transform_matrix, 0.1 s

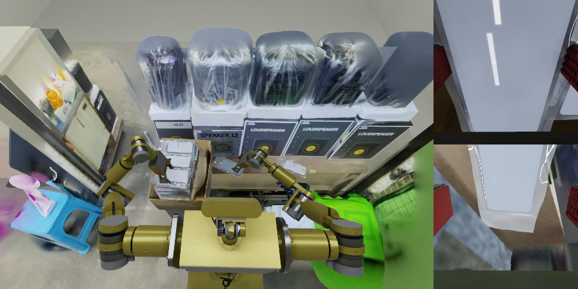R 560 -62 99, 26 36 -90, -91 41 -10, 80. L 391 318 277, -1 -22 -97, 100 -6 1, 78. Camera -128 23 1432, 53 3 -85, 2 -100 -2
right matrix: -0.335 -0.905 0.262 0.560 -0.838 0.413 0.357 -0.062 -0.432 -0.100 -0.897 0.099; gripper: 0.080
left matrix: 0.063 0.998 -0.008 0.391 0.973 -0.063 -0.223 0.318 -0.223 0.007 -0.975 0.277; gripper: 0.078

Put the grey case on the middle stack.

right matrix: -0.328 -0.898 0.293 0.552 -0.848 0.416 0.327 -0.071 -0.416 -0.141 -0.898 0.041; gripper: 0.083
left gripper: 0.064
